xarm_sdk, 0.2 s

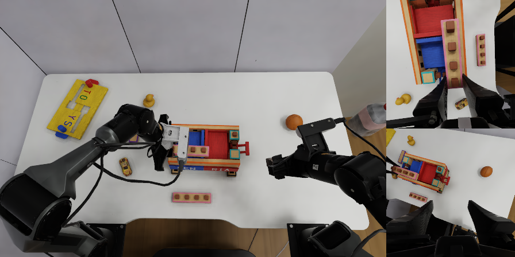R 192 -203 239, 39 25 -89, 26 -95 -15, 82. L 254 100 138, -2 -25 -97, -100 4 1, 31. Camera 12 8 854, 40 3 -92, 0 -100 -4
right.set_servo_cartesian([192.5, -202.8, 238.8, -170.4, -26.0, 10.8])
right.set_gripper_position(695)
left.set_servo_cartesian([254.3, 100.0, 138.3, 179.6, -14.6, -92.1])
left.set_gripper_position(265)

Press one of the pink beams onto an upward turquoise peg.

right.set_servo_cartesian([192.4, -202.7, 238.8, -170.3, -25.9, 10.8])
right.set_gripper_position(692)
left.set_servo_cartesian([256.2, 101.1, 137.5, 179.8, -14.7, -91.8])
left.set_gripper_position(0)
